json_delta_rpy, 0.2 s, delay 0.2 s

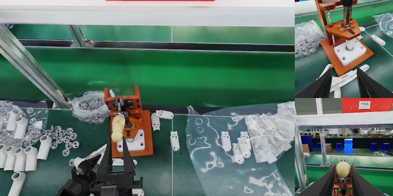R 438 -121 342, 98 10 17, 11 -99 -2, 27. L 427 -42 116, 79 -39 -47, -44 -90 0, 42. Camera 345 -206 764, 43 5 -90, 4 -100 -4

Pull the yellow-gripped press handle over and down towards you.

{"right": {"position": {"x": -0.3, "y": -0.2, "z": -1.1}, "rotation": {"roll": 0.0, "pitch": 0.2, "yaw": 0.0}, "grip": 0.22}, "left": {"grip": 0.44}}
